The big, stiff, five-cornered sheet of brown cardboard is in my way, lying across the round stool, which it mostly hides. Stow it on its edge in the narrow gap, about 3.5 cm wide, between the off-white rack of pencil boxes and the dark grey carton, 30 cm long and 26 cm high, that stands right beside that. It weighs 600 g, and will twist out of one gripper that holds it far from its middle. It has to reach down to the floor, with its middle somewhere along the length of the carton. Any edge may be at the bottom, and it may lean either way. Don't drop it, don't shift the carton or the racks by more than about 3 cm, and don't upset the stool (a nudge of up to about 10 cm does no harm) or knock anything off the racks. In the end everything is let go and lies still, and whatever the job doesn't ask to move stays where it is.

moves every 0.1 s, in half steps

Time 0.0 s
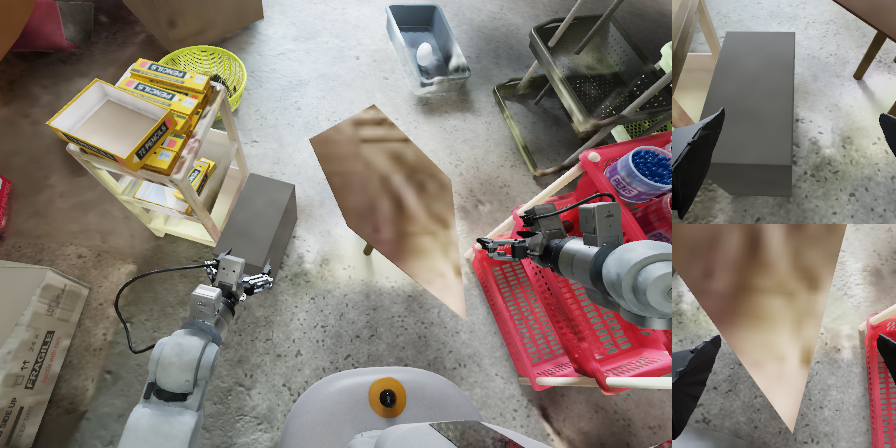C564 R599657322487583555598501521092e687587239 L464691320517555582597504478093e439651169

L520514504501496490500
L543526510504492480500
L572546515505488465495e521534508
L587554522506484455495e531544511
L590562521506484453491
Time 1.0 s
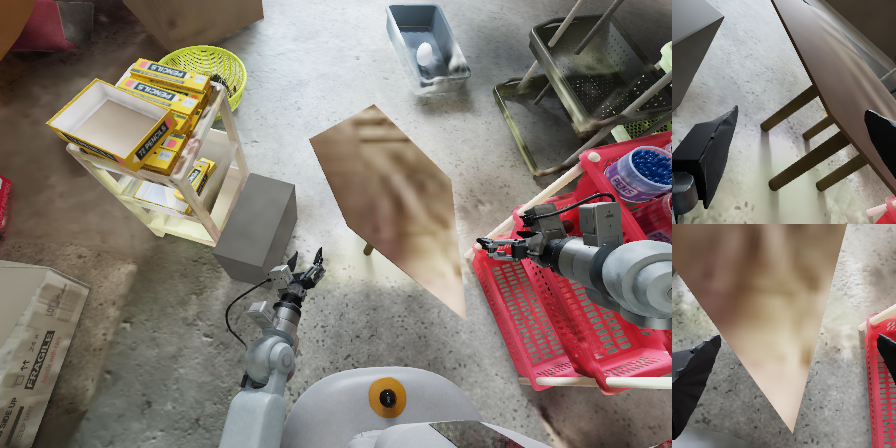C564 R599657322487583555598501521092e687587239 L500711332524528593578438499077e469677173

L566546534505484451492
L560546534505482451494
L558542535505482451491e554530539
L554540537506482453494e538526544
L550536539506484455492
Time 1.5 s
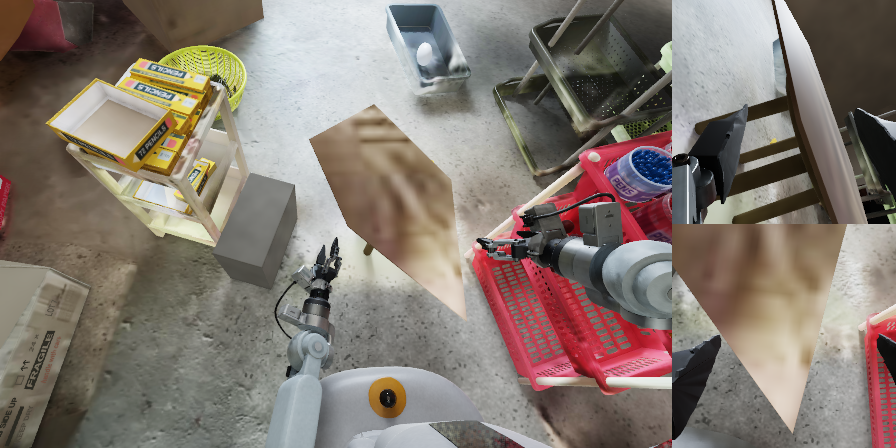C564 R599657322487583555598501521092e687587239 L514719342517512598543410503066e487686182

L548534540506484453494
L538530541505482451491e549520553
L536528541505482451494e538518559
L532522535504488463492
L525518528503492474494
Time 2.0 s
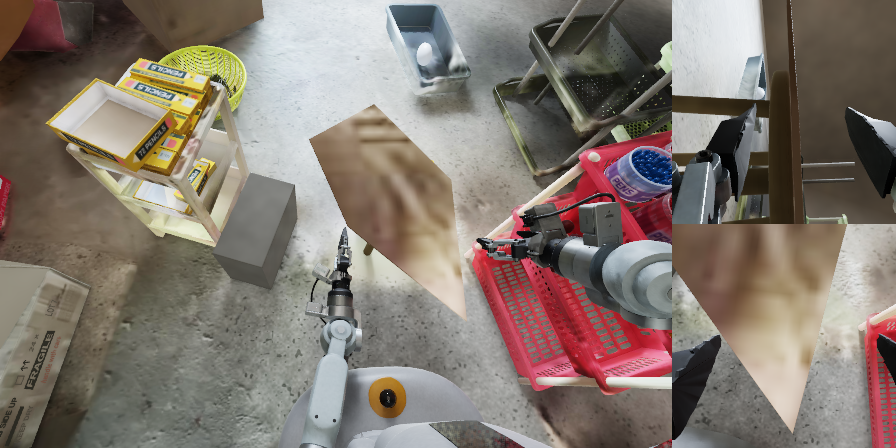C564 R599657322487583555598501521092e687587239 L523724352505501600504400501055e500690193

L507510513503496486500e502504524
L500506504e485502511
hold
hold
hold
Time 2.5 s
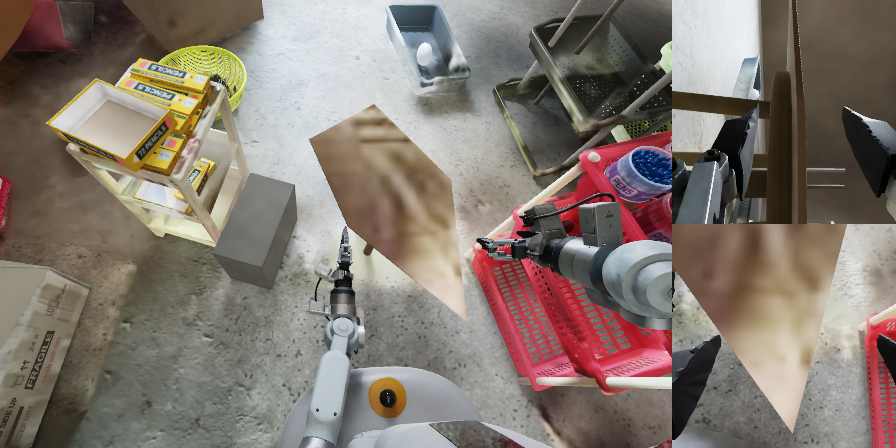C564 R599657322487583555598501521092e687587239 L524725353504500600500400500052e500691196

hold
L499500514500498502495
L501500526500496502495
L506498542500494500489e487506548
L507502550498494498491e480506558
L511500555498496500486
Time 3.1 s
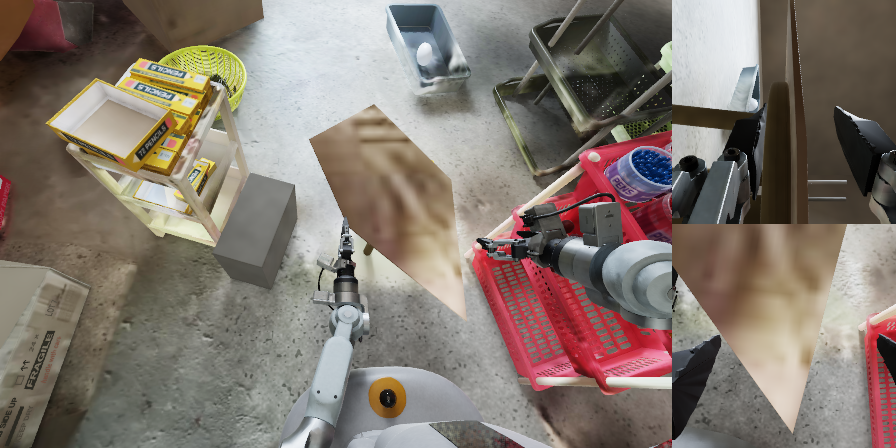C564 R599657322487583555598501521092e687587239 L524724362499500600500400500040e499692205

L511502555500494500489
L512504543500494500485
L509504533498494500490e487500548
L506506516498496500470e477500530
L509498505502502502474
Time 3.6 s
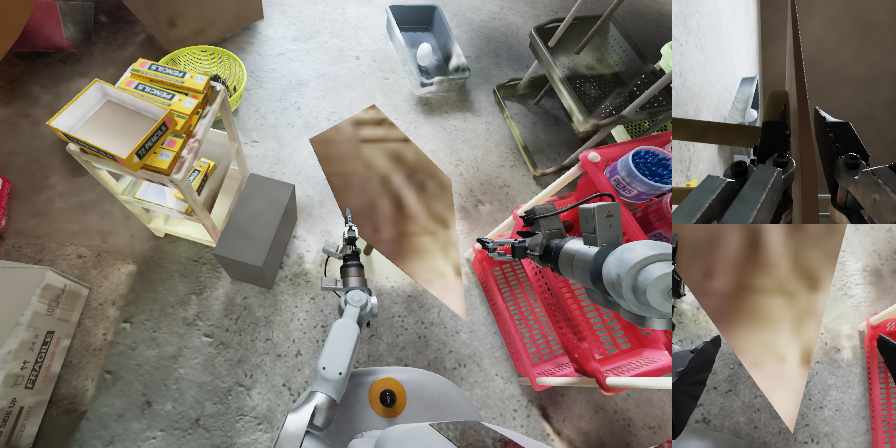C564 R599657322487583555598501521092e687587239 L526724370495500600500400500013e499692216

L502504498500502500483
L500502500500500500491
L500502500500500500491
L498502500500500500491
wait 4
L494480503496502504492
L490460505493506509492
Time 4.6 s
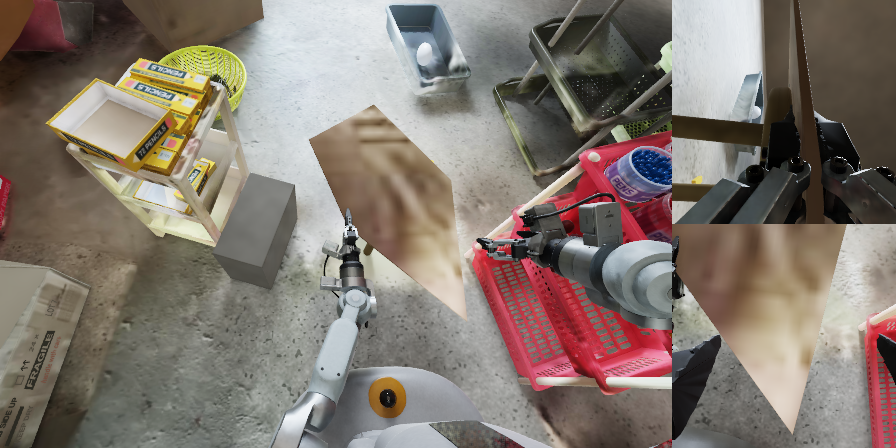C564 R599657322487583555598501521092e687587239 L525723371497503600502400503008e495692216

L483420510493508513492e412492503
L479394512494512517492e393486510
L478370518494516521492
L478362518494518523492
L473356517495520527492
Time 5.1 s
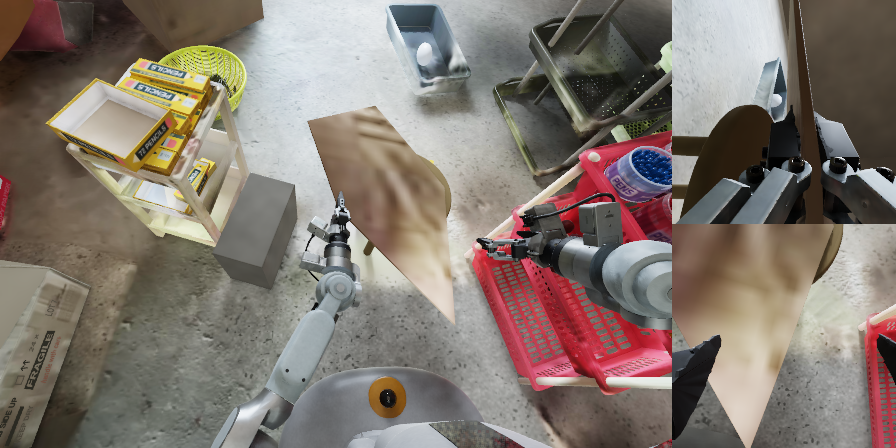C564 R599657322487583555598501521092e687587239 L518702374507516598522404514008e470686219

L465354515495520529492
L459354514497520530492
L453356513497520532492
L449360509499520532492
L446362507501518532492e433442533
